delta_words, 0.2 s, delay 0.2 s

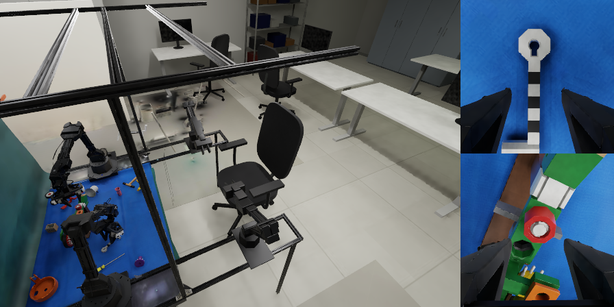R -877 1022 809, 2 100 -1, 78 -1 62, 41. L -665 1154 656, -21 89 -41, -91 -2 42, 39. Camera 1182, 0 63 77, 100 0 0

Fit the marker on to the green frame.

R right 0 tipaway 0 open 1 L left 1 down 11 near 7 tipnear 1 open 1
